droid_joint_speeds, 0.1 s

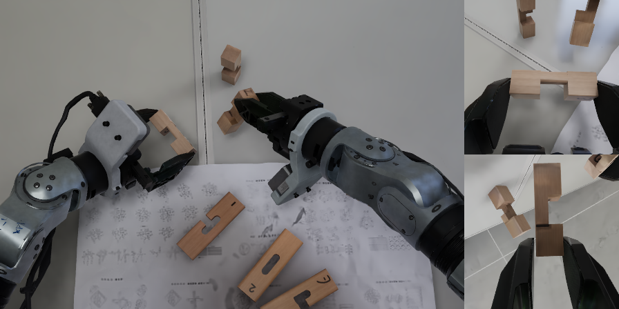R joints -73 -45 71 17 -77 -10 -3, 384 -5 92, 54 71 -46, -50 71 50, 19. L joints -30 42 -19 0 -33 27 -26, 346 87 47, 62 -65 -45, -71 -70 4, 65. Camera 117 -12 708, 31 3 -95, 10 -99 0

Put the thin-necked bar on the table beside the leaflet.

[-0.09, 0.07, 0.11, -0.05, -0.22, 0.03, 0.27, 1.00, -0.12, 0.01, -0.01, 0.00, -0.01, 0.45, 0.12, 0.71]
